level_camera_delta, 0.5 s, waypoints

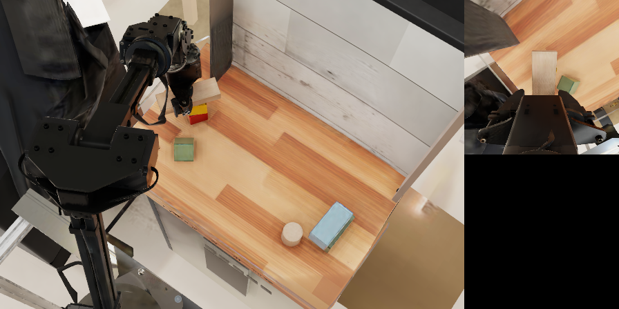R -79 790 405, 0 100 -1, 33 -1 -94, 46. Camera 870, 0 93 37, 100 0 0

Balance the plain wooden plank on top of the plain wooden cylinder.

R500504500500500500454
